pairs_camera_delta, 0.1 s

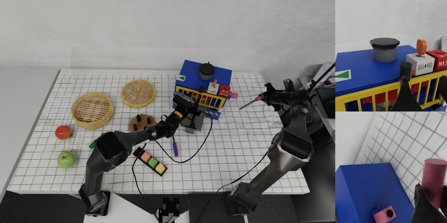R 483 -77 915, -17 -13 98, 47 86 20, 20. L 129 -70 848, 60 -64 47, 80 52 -31, 41. Camera 910, 2 -55 -84

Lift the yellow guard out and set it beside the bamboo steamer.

R: position x=+0 y=+0 z=+0 grip=-20 | L: position x=+17 y=-13 z=+22 rotation rx=-2.6 ry=-9.9 rz=-12.8 grip=-1
